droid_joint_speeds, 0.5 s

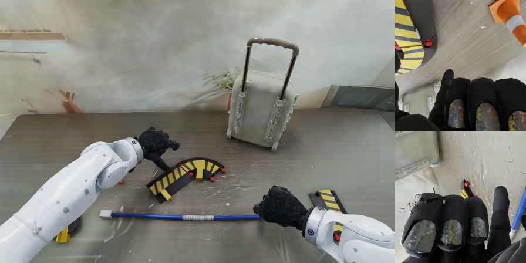R joints -82 -17 34 -114 -99 6 -7, 350 -206 66, 19 -1 -98, -66 -74 -12, 31, tips 5 -140 200, 6 -175 192, 3 -134 103, 12 -132 88, 23 -131 82. L joints 65 -58 -49 -82 65 -13 -14, 528 109 77, -6 -25 -97, 97 -26 1, 62, tips -56 123 191, -47 197 187, -32 128 99, -19 132 92, -5 139 85. Camera 79 -11 700, 67 2 -74, 0 -100 -2

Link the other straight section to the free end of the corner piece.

[-0.14, 0.20, 0.02, -0.10, 0.32, 0.29, 0.16, 0.63, 0.000, 0.000, 0.000, 0.000, 0.000, 0.000, 0.000, 0.000, 0.000, 0.000, 0.000, 0.000, 0.000, 0.000, 0.000, 0.00, 0.00, 0.00, 0.00, 0.00, 0.00, 0.00, 0.30, 0.000, 0.000, 0.000, 0.000, 0.000, 0.000, 0.000, 0.000, 0.000, 0.000, 0.000, 0.000, 0.000, 0.000, 0.000]
